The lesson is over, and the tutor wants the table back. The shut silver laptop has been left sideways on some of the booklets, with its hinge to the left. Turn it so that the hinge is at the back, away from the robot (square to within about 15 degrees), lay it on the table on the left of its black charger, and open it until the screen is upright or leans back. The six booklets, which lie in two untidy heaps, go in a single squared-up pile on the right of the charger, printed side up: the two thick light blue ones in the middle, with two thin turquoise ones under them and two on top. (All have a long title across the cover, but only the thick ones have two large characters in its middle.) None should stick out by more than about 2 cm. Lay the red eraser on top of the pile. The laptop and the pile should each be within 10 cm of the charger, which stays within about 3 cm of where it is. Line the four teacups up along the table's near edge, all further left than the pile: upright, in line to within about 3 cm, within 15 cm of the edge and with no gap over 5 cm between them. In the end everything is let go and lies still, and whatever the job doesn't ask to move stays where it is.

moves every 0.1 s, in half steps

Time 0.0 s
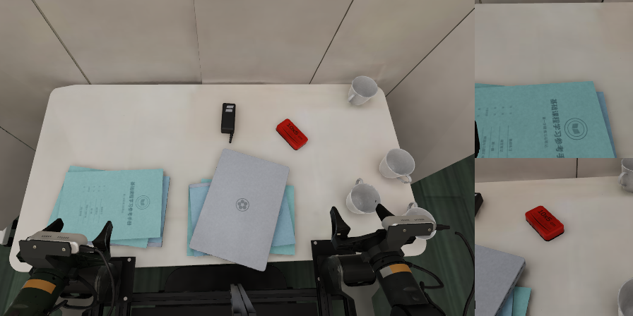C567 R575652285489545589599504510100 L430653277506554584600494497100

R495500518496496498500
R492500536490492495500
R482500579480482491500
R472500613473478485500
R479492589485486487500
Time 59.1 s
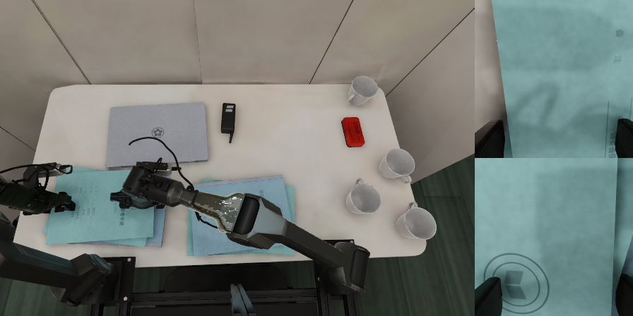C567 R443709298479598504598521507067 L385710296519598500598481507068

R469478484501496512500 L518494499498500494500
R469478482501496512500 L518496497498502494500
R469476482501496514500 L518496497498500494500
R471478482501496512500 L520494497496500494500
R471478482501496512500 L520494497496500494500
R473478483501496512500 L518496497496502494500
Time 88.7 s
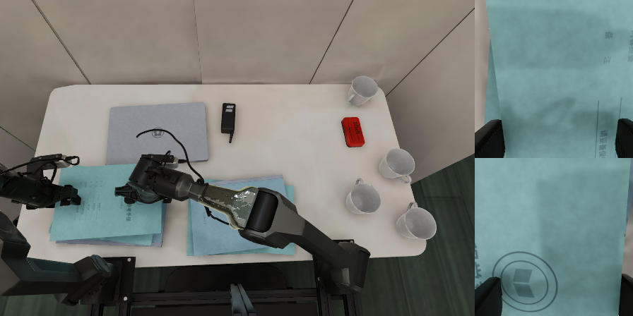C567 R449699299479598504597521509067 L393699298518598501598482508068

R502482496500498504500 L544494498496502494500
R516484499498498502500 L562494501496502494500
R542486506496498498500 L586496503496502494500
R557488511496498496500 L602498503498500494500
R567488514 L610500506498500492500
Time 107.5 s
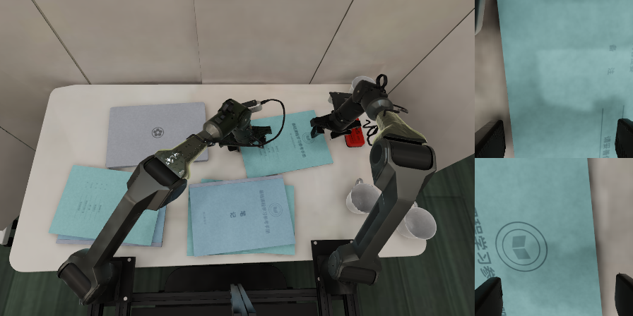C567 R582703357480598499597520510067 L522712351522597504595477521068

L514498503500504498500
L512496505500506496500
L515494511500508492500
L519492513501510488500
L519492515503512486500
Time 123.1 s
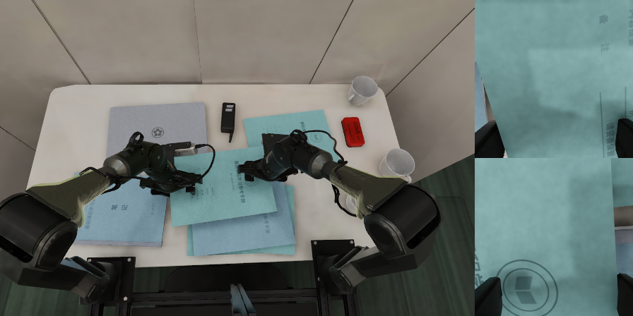C567 R529694316482598506598518508067 L474698306520597490598480505068

R606510506490494497500 L636474575527488485500
R608512500488494497500 L636472575527488483500
R608514494486494497500 L638472575527488483500
R609514488482492497500 L638470575527488483500
R607516486480492497500 L638470575527488483500
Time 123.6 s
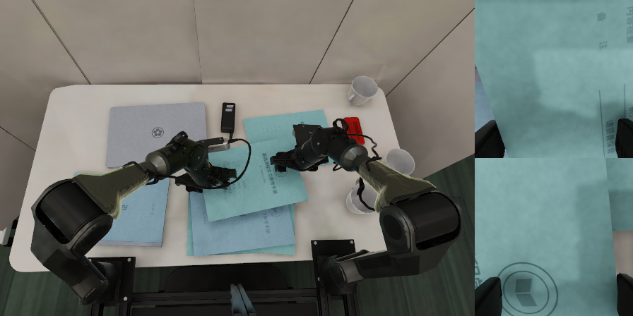C567 R551694324482598509598517512067 L497697311522597493597479510068

R605518484478492499500 L636470573525490481500
R599518491476492501500 L632472579523490481500
R592522497476492503500 L628474585521492481500
R580528508474492503500 L617478596521492481500
R571530518474492505500 L611480606521492479500
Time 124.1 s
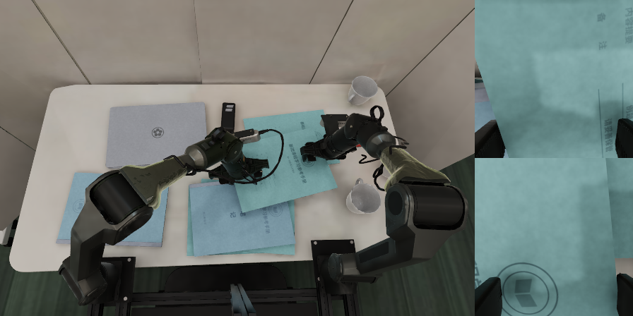C567 R572695335483598509598515516067 L519698319525597496596475514068

R550534531474494505500 L592484621523494479500
R536536536474494507500 L577484630523496479500
R516540537474496507500 L559484635521496479500
R504540534472496506500 L549482639523498477500
R499540526472498506500 L539480632523498477500
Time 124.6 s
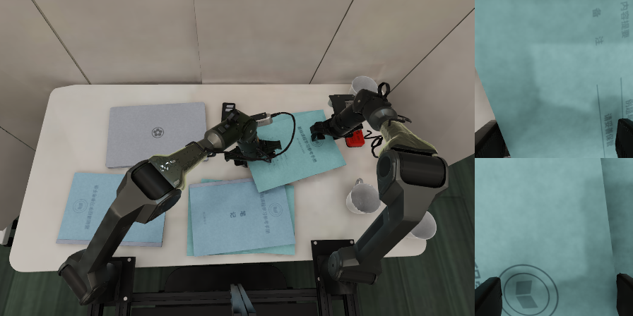C567 R581700354484598509597515518067 L528703336529596496595472515068

R497538516472498506500 L537478624523498477500
R496538502472498506500 L534476608521498479500
R494538494472498506500 L533478596521498479500
R491544476472500506500 L530480578523498481500
R490548461472500506500 L527484564523496481500
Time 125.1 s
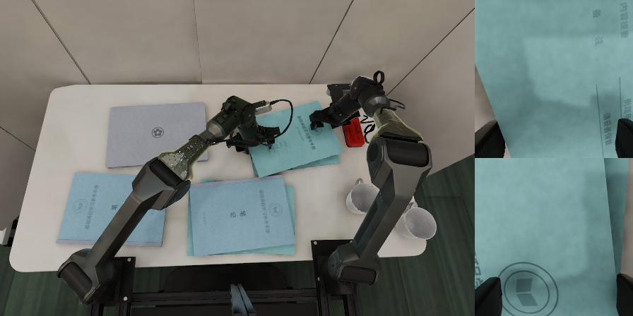C567 R582704365483598509597515519067 L529708347531595496594470515068

R491548451472500506500 L525484555523496483500
R493544452474500507500 L525484553523496481500
R490534453476500507500 L525480553523496481500
R490528455478500505500 L525474553523496481500
R488524455478500505500 L525468553523496483500
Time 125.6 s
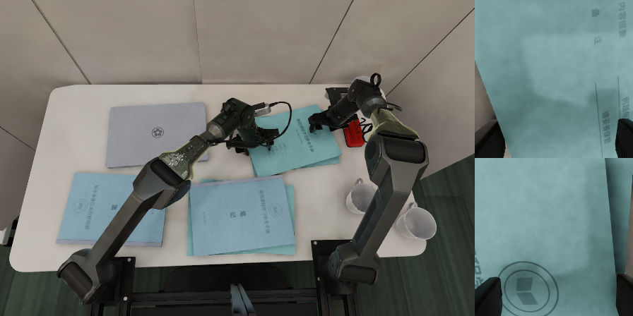C567 R583708365483598507597515518067 L530711347532595495594469515068

R488522453478500507500 L525468553525494483500
R488522453478500507500 L523468553525494483500
R489522451478500507500 L523466553523494483500
R486520453478500507500 L521468549523496485500
R488514459482500505500 L520472539519496487500
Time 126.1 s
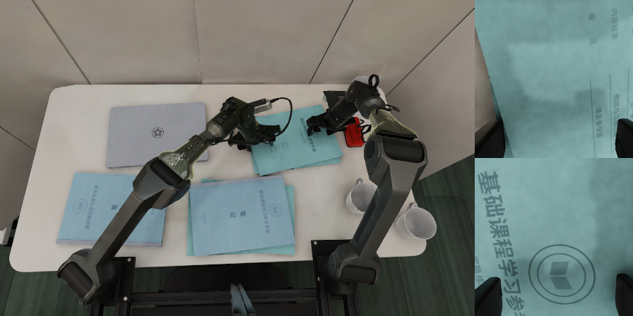C567 R581709362481598501597519518067 L532709351536593501592464514068

R501510476488500501500 L511482527512498493500
R507508484492500500500 L505490516506498496500
R507508486494500500500 L498500504
R507508490 L492510496
R504508492 L490514493496500506500
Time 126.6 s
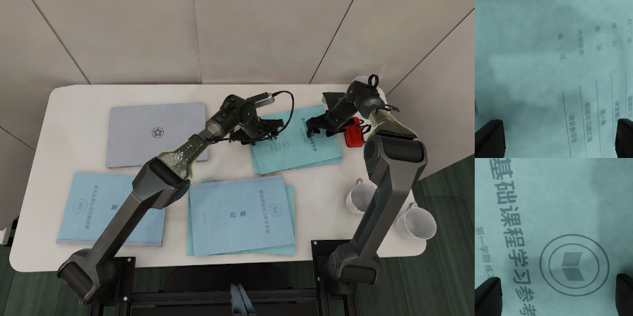C567 R580709360480598499596520518067 L534705355541591507590459512068

R502506492 L490514493496500504500
R502506492 L490514493
R502506494 L492512496
R500506494 L498502498
R500506494
R502506494
R502504494
R500504496
R502504496
R502502498
hold
R502490498 L496486498
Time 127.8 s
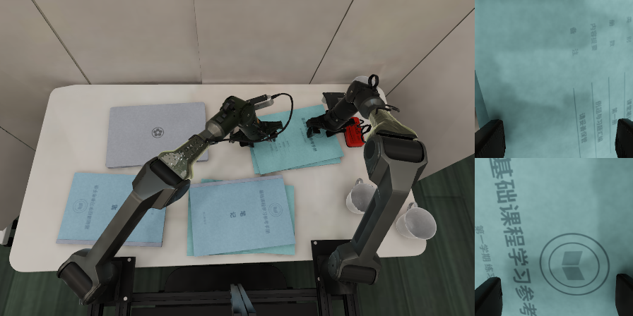C567 R580709360480598499596520518067 L533707354539592505591460513068

R502480496 L494474496
R517476477498498498500 L469464476500500502500
R534472464502494498500 L446460459500500506500
R553470453508492496500 L413472435500500508500
R565468449512488497500 L392482422502498506500
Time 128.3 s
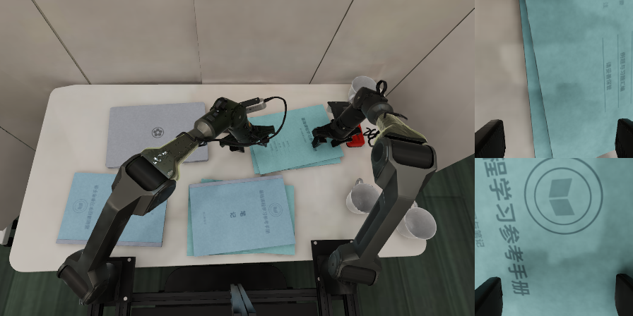C567 R585708348479597490596522518067 L522700343534594503593466513068

R562476465516490495500 L381494410502498508500
R555482485520490493500 L383498404502498508500
R536496510522494493500 L393498394502498508500
R523506523520496493500 L404500387502498508500
R516512531518498493500 L419504375501498510500
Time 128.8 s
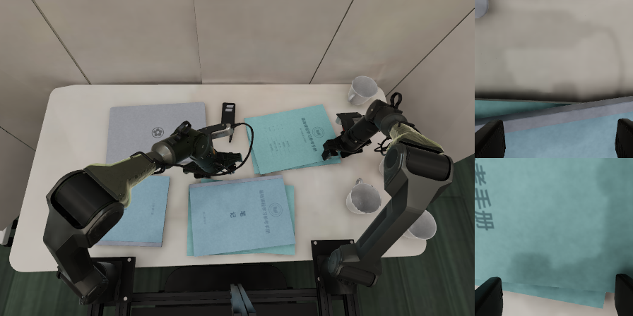C567 R591708341479597491594523524066 L498698320527596501595473514068

R516516529516500495500 L429508366501500510500
R516514533516500495500 L439510361501500512500
R516512533516500495500 L445510361501498512500
R516512531514500493500 L459508396502498508500
R516512533514500493500 L472508428502496506500
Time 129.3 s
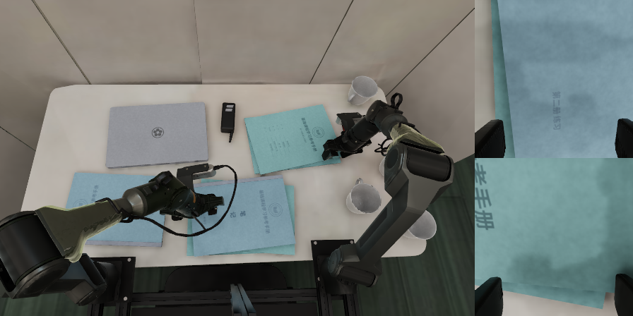C567 R591708341479597491594523524066 L486698292519598501597481513068

R516512533514500493500 L488506465
R516512533514500493500 L495504488
R516514531514500493500
R516514531514500493500 L500504502
R516512531514500493500 L500504502
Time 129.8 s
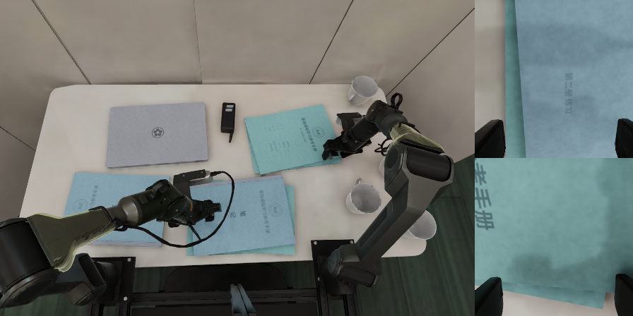C567 R591708341479597491594523524066 L484698289518598501597482514068

R516512533514500493500 L500504502
R516512533514500493500 L500504502
R516512533514500493500
R516514531514500493500
R516514531514500493500
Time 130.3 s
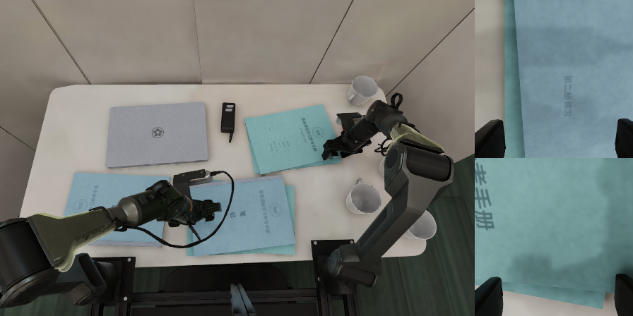C567 R591708341479597491594523524066 L485698289519598502597481514068

R516512531514500493500
R516512533514500493500
R516512533514500493500
R507500516514500493500
R498490502514500493500
R502480508514500495500
R507470514510500495500
R512474529508500496500
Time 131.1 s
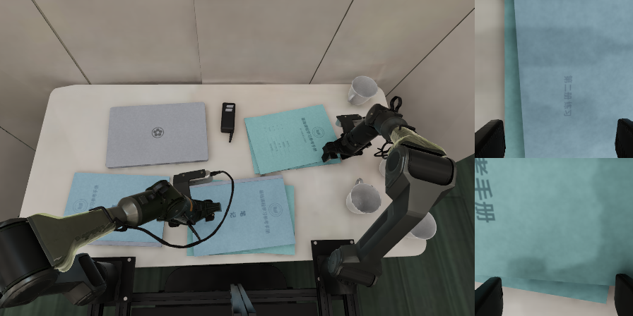C567 R591709339480598493595521524066 L485698289519598502597481514068

R518478543510500497500
R519482551514500497500
R519488553516502495500
R517496551518502493500
R517504549520502493500
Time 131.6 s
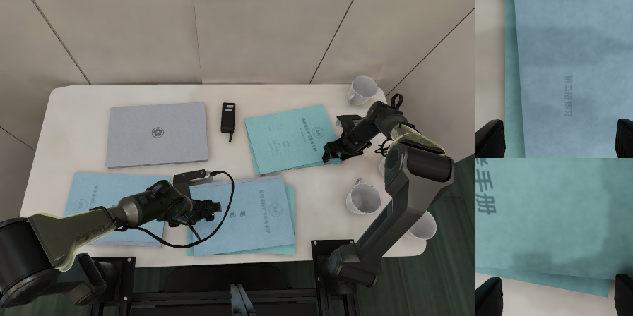C567 R591708338478597488594524524066 L484698289519598502597481514068

R517508549520502493500
R517512551520502493500
R517514551520502493500
R517516551520502493500
R517516551520502493500
R517514551520502493500
R517514551520502493500
R517514551520502493500
R517514551520502493500
R517516551520502493500
R517516551520502493500
R517514551520502493500
R517514551520502493500
R517514551520502493500
R517514551520502493500
R517514551520502493500
R517514551520502493500
R500500500500500500500
hold
R502502504
R502502508
R504492506
R504482504
R502468502
R502454502
R507448518510500497500
R514442543522502493500
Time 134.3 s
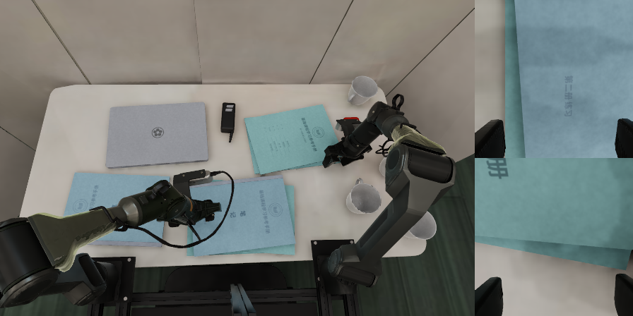C567 R590706333476595480593528523066 L484698289519598502597481514068

R520452567531502490500
R524460581535502488500
R523468585535502488500
R524474583535502490500
R518480571530502492500
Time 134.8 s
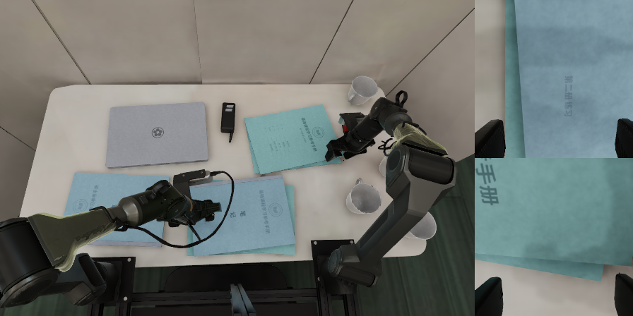C567 R592705338479597487594524524066 L484698289519598502597481514068

R515484559526502491500
R511480555524502493500
R509476551522502493500
R510476547520502493500
R510474547522502495500
R510474547522500495500
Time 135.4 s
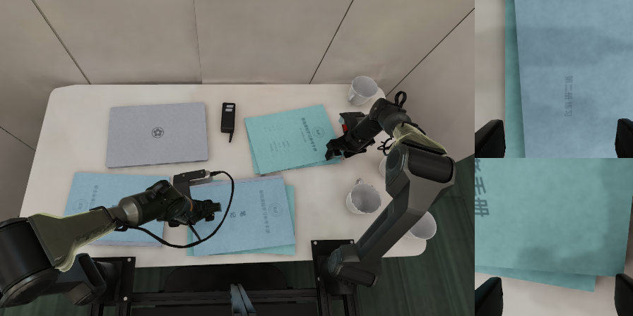C567 R593706340480597489595522524066 L484698289519598502597481514068

R510474547522500493500
R508474540518500495500
R504476530514500497500
R501484518508500498500
R500492508
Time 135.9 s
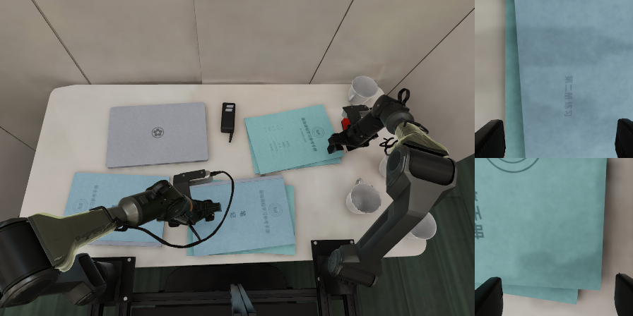C567 R595704345482598497595518525066 L484698289519598502597481514068

R498496504
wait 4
R496508496
R496514492496500502500
R494524492
R495534490
R495542490
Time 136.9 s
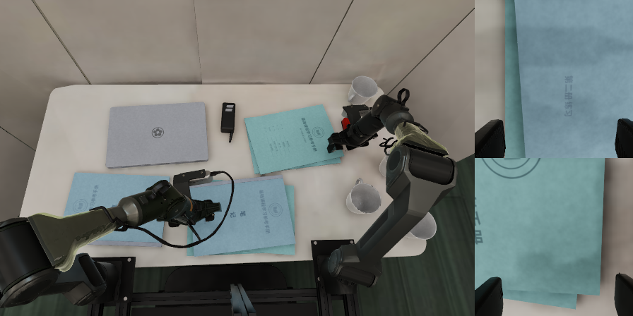C567 R594705346482598498595518524066 L484698289519598502597481514068

R495544488
R495538488
R495532490
R491526487
R487522487
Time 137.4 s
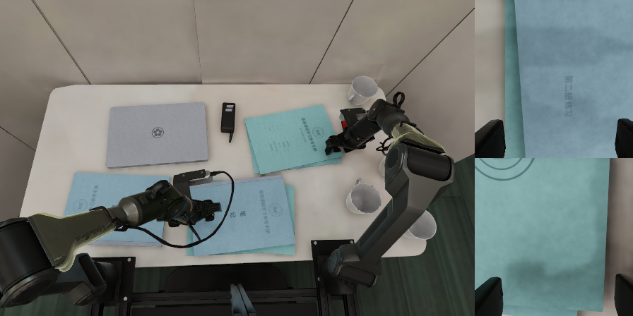C567 R594709345482598498595518524066 L484698289519598502597481514068

R485520483
R485518481496502502500
R485516477496504502500
R487510477496506502500
R485508475496508502500
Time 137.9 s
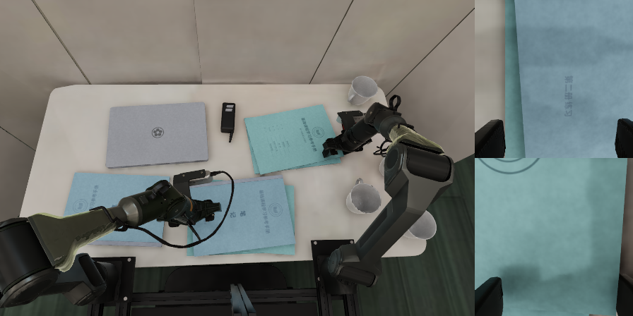C567 R592710344482598499596517524066 L484698289519598502597481514068

R483508473496510502500
R482508471496510502500
R480508471494510502500
R481508473494508502500
R483510475494506502500
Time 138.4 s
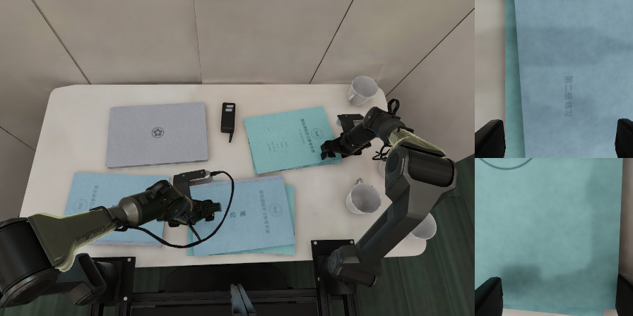C567 R591710341483599501597517518066 L484698289519598502597481514068

R487510479494502502500
R489510481494502504500
R489508483494502504500
R489508483494500502500
R489510483494500502500
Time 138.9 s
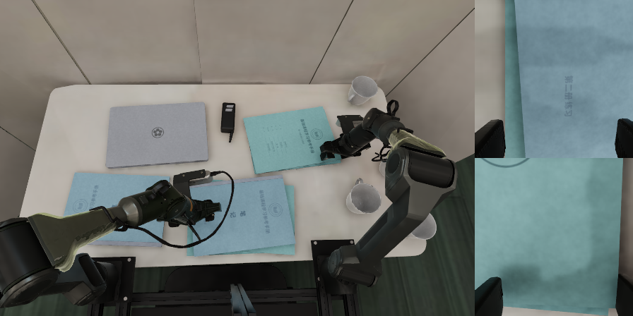C567 R590710341483599501597517518066 L484698289519598502597481514068

R491508485494500502500
R495506490
R496504494
R496504494
R496504494
R498504494
R498502496
R498504496
R498502496
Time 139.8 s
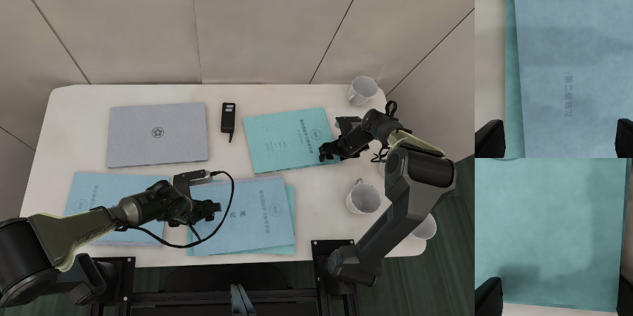C567 R589711339482598499597517517066 L484698289519598502597481514068

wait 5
R504498498
R508494498
R508474498
R508454502
R510426507
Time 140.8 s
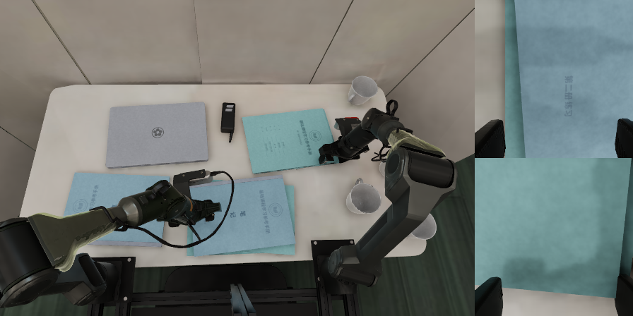C567 R588708337480598494596521517066 L484698289519598502597481514068

R511402515508502496500
R482414495512502497500
R453436471512502499500
R421464442510502499500
R404480425510504501500
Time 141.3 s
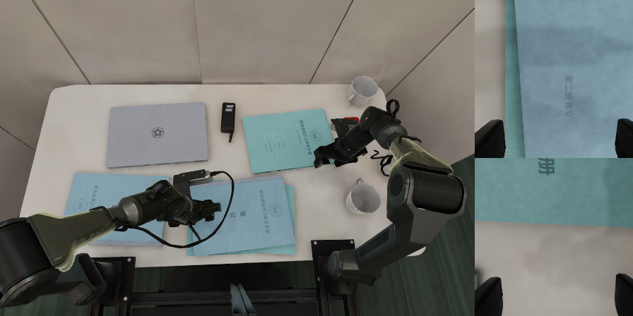C567 R577697326479597491596522517066 L484698289519598502597481514068

R404488427514506501500
R411492435516506501500
R415494435516508503500
R414496431516508503500
R414498429516508505500
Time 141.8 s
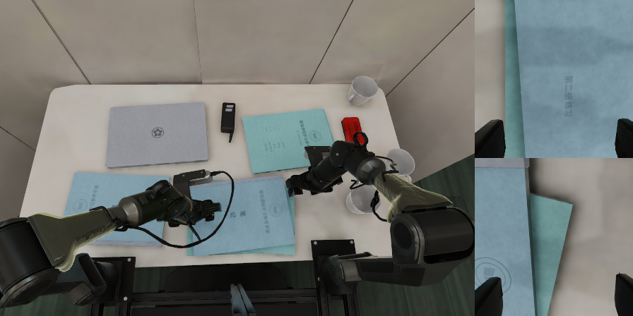C567 R557697304478597490596523516066 L484698289519598502597481514068

R416498431516508505500
R434496456516508505500
R451494479516508505500
R472490506516506505500
R485490521516504505500
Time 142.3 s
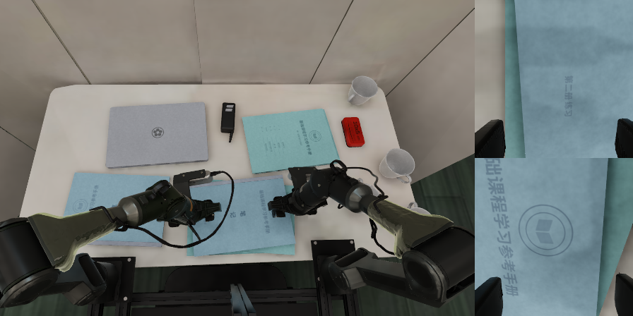C567 R546699291478597491596523514066 L484698289519598502597481514068

R491490528516504505500
R492490530516504505500
R494488530516502505500
R494488530516502505500
R497490524512502505500
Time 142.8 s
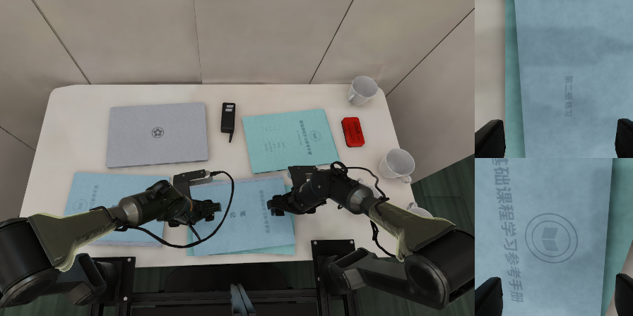C567 R546698292477597494596523514066 L484698289519598502597481514068

R497494518508502502500
R499496510
R500498506
R500498506
hold
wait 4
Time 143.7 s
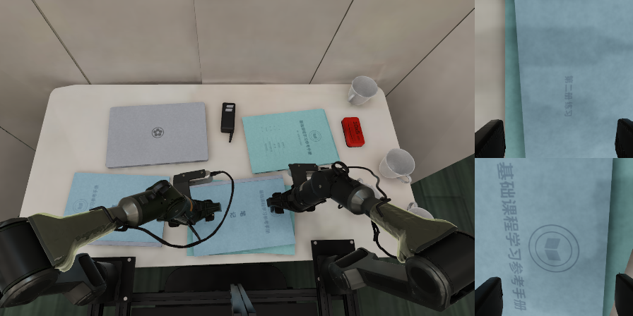C567 R545697294476597498596524514066 L484698289519598502597481514068

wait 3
R500514500 L504514500
R500530502 L508526500
R500546502 L512538503
R500558498 L514544503
R500552494 L512538503
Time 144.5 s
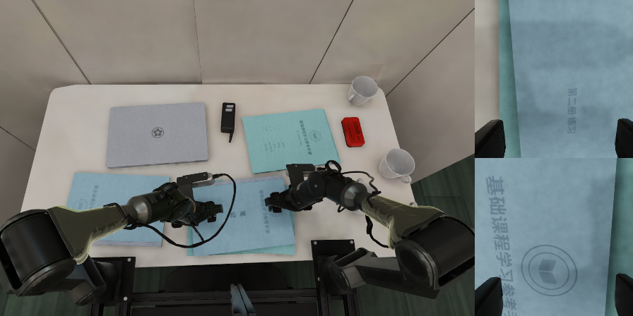C567 R545703296476597499596524515066 L485704289517598502597483514068

R500542492 L508530500
R501532490 L506522500
R503526490 L504518500
R503518488 L504510500
R503514486 L502504500
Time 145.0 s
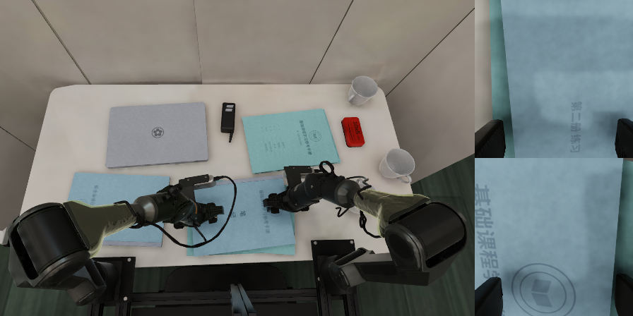C567 R544708297475597500596524515066 L486709290518598502597482514068

R505510486
R505510486
R505508486
R505508486
R503506488
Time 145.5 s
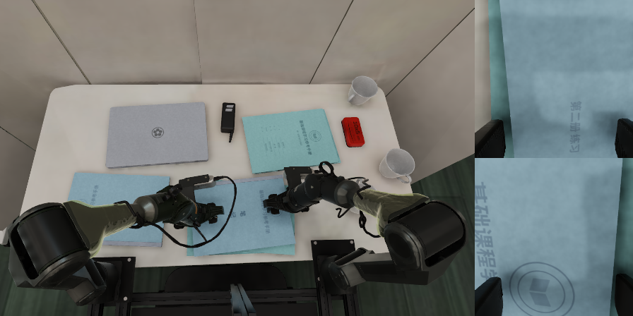C567 R544708296475597499596524515066 L486709290518598502597482514068

R503506490
R503506490
R502504492
R502504492
R503506490
R503506490
R502504492
R502504492
R503506490
R503506490
R501498490 L504500498
R501492490 L508500498
R501496488 L512500499
R500498492 L518500501
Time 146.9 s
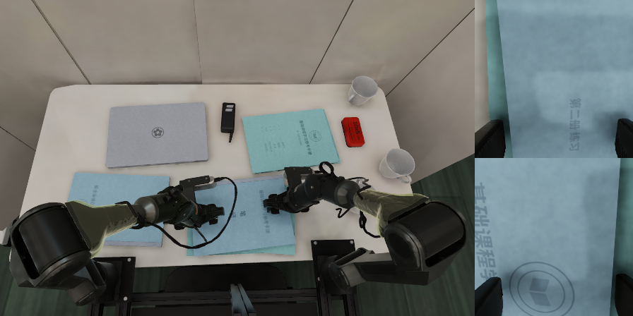C567 R544708296475597499596524513066 L487709289518598502597482514068

R496498494 L522496507502500496500
R490500493 L527492513504500494500
R488498495 L529488516506500492500
R488498495500498500500 L533486518507500490500
R488498497 L535482520509500490500
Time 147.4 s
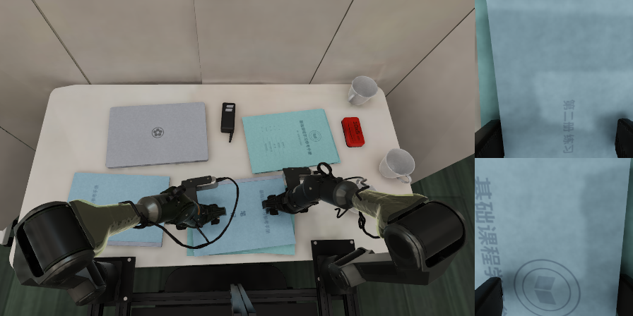C567 R544708296476597499596524514066 L488710289518598502597482514068

R490496499 L537480520511500489500
R490498499 L537480520509500488500
R490498499 L537480520509500488500
R490496499 L537480520509500488500
R490496499 L537480520509498488500
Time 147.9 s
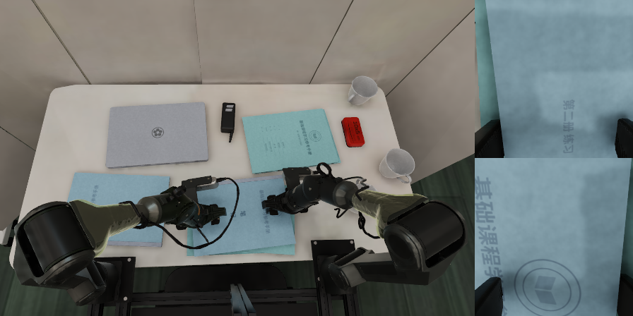C567 R544708296476597499596524515066 L488710289518598502597482514068

R490496499 L537480520509498488500
R492496502 L537480520509500488500
R492498500 L535482520509500488500
R492496502 L535482520509500488500
R492496502 L535480520509500488500
R492498502 L535482520509498488500
R492498502 L535482520509498488500
R492496502 L535480520509500488500
R492496500 L535482520509500488500
R500500500 L500500500500500500500
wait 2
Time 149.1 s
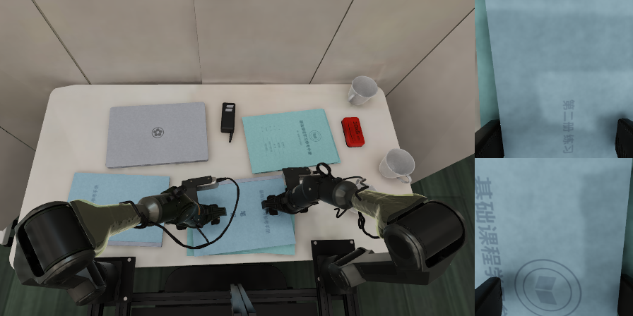C567 R543708296476597499596523515067 L488710289517598502597482514068

L504498502
R496498498 L516490507504498494500
R492494496 L525480513507498490500
R490484497 L527468513507498490500
R490472497 L527458515507498490500
R490462497 L527446515509500490500
R492452506 L529438520511500489500
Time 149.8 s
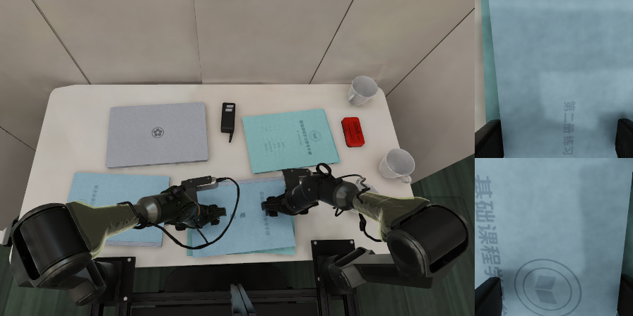C567 R543707294477597497596523514067 L487708288516599500598484515068

R491450512506500504500 L531434520511500487500
R491448512508500504500 L531434520511500487500
R489452511506500504500 L531438520509500486500
R489456511506500504500 L529442520509500486500
R489464513508500506500 L529452520511500487500
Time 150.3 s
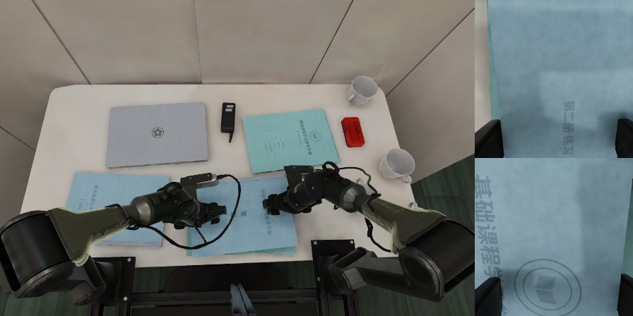C567 R543700293478598496597522514067 L487701288516599500598484514068

R489470513508500506500 L529458522511498487500
R489476513508500506500 L529464522511498487500
R489480513508500504500 L529466522511498489500
R489480515508500504500 L529468522511498487500
R489482515508500506500 L531468522509498486500
